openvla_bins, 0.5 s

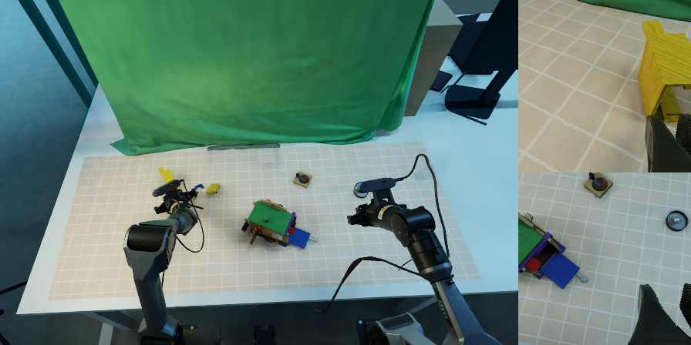R 278 100 843, -10 0 99, 97 -20 10, 24. L -313 72 1140, -43 -34 84, 86 -43 27, 16. Camera 1027, -2 -56 -83

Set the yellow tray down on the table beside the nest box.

128 128 128 128 128 128 61 118 121 145 128 128 128 40
